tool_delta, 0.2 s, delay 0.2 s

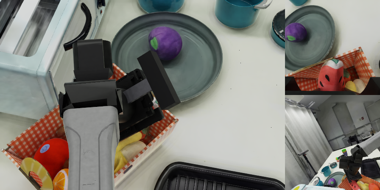R -36 693 387, 41 79 46, 42 29 -86, 41. Camera 777, 0 85 53, 100 0 0

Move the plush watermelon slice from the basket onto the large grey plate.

R519496464501501498459
